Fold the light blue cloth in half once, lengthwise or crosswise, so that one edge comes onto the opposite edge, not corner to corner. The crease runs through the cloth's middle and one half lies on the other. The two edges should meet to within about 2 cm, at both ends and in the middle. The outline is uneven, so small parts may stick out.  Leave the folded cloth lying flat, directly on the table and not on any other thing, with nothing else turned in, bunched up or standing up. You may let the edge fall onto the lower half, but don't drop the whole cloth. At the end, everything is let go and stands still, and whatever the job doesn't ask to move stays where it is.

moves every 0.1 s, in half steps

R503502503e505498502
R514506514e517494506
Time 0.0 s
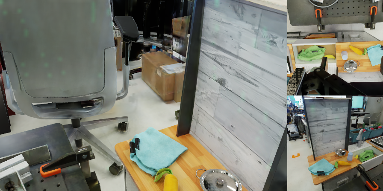C532 R491520329500600496458503591085e384436279

R530514531499496498500e538486515
R549524554499494498500e566480525
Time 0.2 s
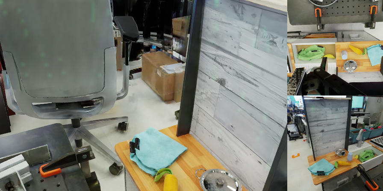C532 R492521330501600496458503591085e385435280

R568536579499492496500e595474538
R584550602499490496500e623472555
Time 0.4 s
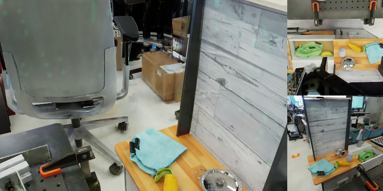C532 R495523335502600497455503589085e390434281

R594568624496488495500e645474572
R602586642496488495500e663482590
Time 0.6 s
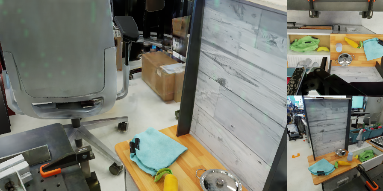C532 R501528343503600498452504588085e398432285

R603606661496486495500e674496607
R598628676498484494500e681512624
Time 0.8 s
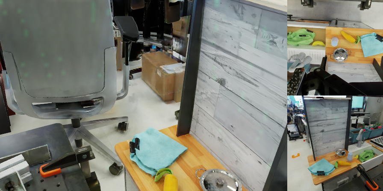C532 R505533352505600498450504586085e406431290

R587650687499482496500e679532637
R573670695499482496500e673554649
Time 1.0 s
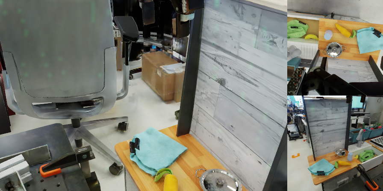C532 R511546368506600499445504583085e421433301

R555688698500482496500e662576657
R540638643500488496500e616564618
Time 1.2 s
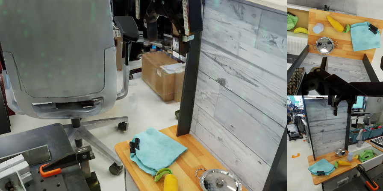C532 R513556378506600499441504581085e429436308

R528648640500488496500e601578619
R514656639502488495500e589592622
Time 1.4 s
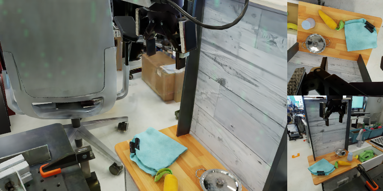C532 R513570391506600500438504578085e438442319

R497680650504484494500e582612631
R477704653505484496500e576630638
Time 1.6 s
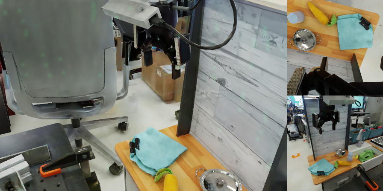C532 R511582401507600502434503575085e444449327

R463716644505484496500e565642636
R455710625505486496500e549646625
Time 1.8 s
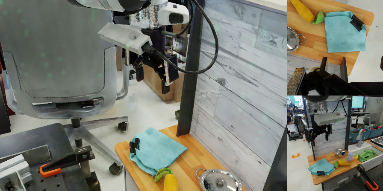C532 R506598410506600503431502572085e448458336

R452692607505486496500e535640609
R456666589506488498500e522628588
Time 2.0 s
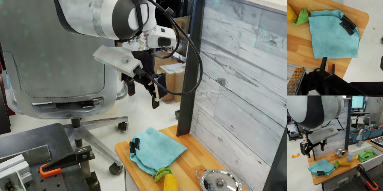C532 R500613417506600504428501570085e450468344

R462634571507490497500e513608570
R475600555507494495500e505586552
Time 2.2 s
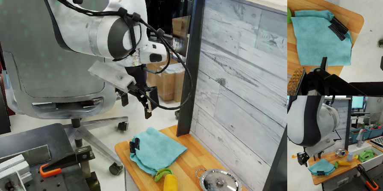C532 R495624421505600506426500567085e451475349

R488564541505498496500e503560533
R503532529e501536519
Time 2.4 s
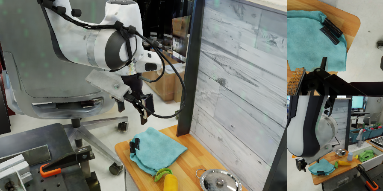C532 R493629423505600506426499567085e452480352

R513510521
R517498515
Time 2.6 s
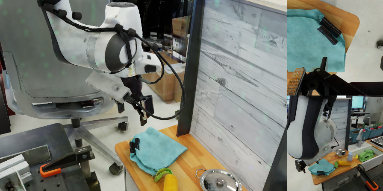C532 R493630424505600507426499567085e452481352

R515496511
R511498506
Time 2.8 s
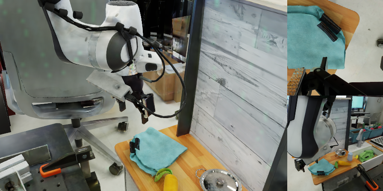C532 R494629425506600507426499567085e452481352

R507502502
R504504500
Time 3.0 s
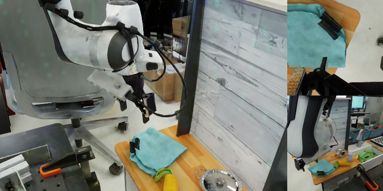C532 R495629425506600507426500567085e452481352

R502504499
hold
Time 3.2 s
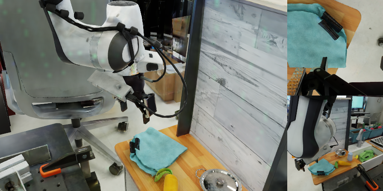C532 R495630425507600507426500567085e452481352

hold
hold
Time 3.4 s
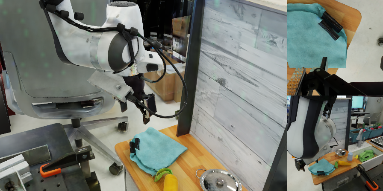C532 R495630425507600507426500567085e452482353

hold
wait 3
R504518500500500500460
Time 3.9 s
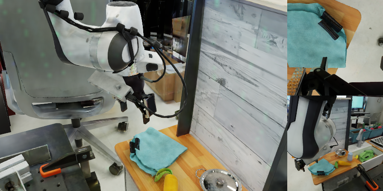C532 R495630425507599507426500567083e452482353

R510538503500500500460
R514556503500500500460
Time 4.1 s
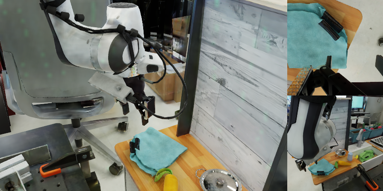C532 R496632425507600507426500567067e452483353

R517570506500500500460
R518576508500500500467
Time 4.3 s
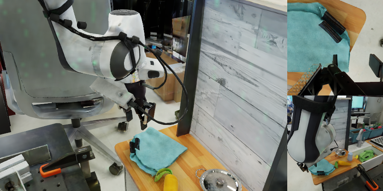C532 R496636425507600507426501568049e453487354

R522576511502500499476
R518564512502498499486
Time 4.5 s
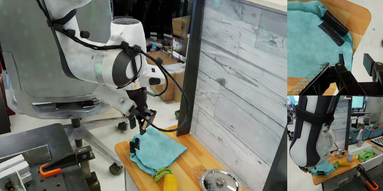C532 R497640425507600506426501568035e454490355

R513550510502498499495
R508536510
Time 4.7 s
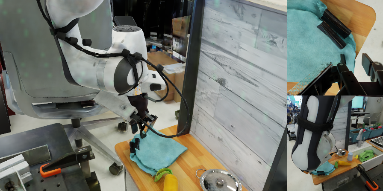C532 R498645425507600507427501568030e454495356

R507524508
R507514506
